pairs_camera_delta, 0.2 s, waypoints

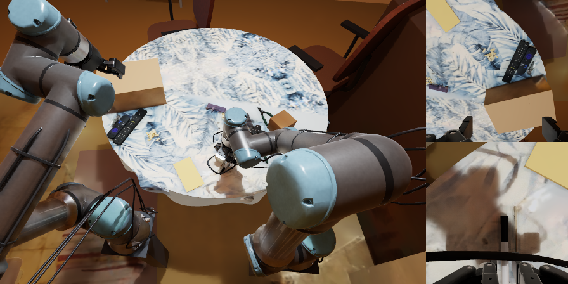R 65 86 1043, -3 54 84, -83 -48 28, 22. L -330 -208 750, 1 9 100, -100 -6 1, 87. Camera 952, 3 -54 -84

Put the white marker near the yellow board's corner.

R: position x=+0 y=+3 z=+3 rotation rx=+0.0 ry=+0.1 rz=+0.1 grip=-1
